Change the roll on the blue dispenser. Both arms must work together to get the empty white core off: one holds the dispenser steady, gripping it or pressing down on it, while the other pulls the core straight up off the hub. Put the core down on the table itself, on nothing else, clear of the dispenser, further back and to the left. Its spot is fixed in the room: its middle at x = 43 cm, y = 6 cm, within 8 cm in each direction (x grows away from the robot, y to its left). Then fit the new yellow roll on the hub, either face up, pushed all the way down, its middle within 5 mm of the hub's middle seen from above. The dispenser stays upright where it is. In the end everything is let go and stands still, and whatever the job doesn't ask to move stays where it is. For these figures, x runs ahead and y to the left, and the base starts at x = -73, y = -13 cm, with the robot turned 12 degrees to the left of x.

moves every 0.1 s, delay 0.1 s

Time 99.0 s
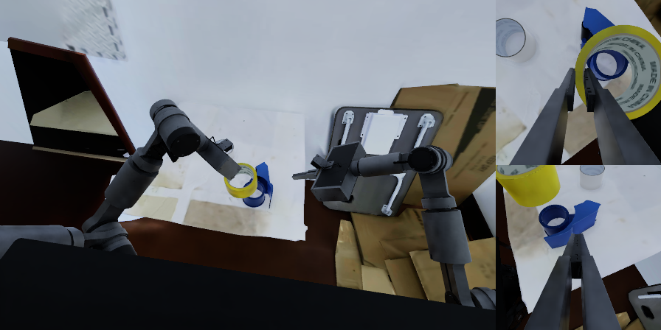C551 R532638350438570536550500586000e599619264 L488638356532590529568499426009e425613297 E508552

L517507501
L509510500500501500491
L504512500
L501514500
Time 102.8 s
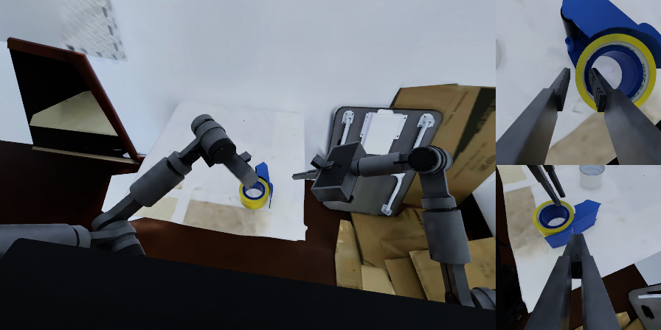C551 R532638349438570536550500586000e599619264 L497655358527594522566499424022e430611297 E508552

L503485498500500500509
L505488496500500500509
L509493492500500500523
L512498489500500500519
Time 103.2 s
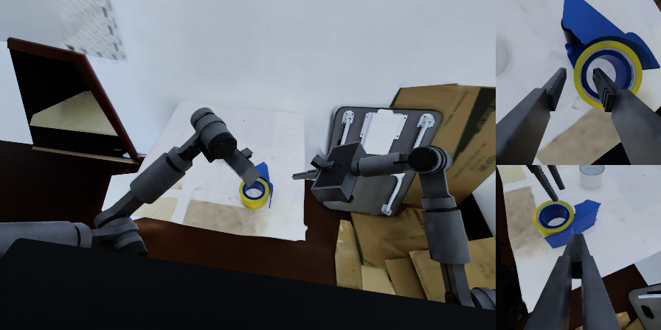C551 R532638349438570536550500586000e599619264 L498650358527594522565500424035e432609298 E508552

L513499488500501500529
L512500488500501500519
L510502491500500500520
L507504493500500500510
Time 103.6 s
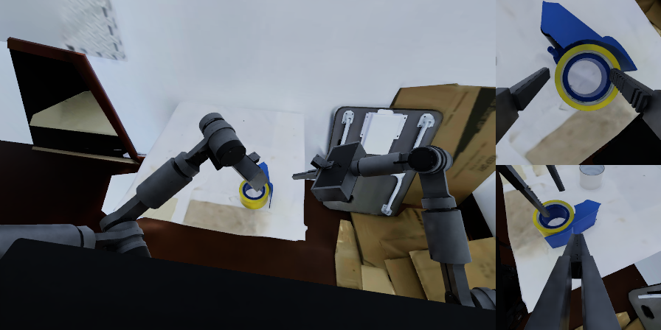C551 R532638349438570536550500586000e599619264 L503650353527594522565500424070e435610296 E508552

L504507496
L501510498
L500509499
L500507500
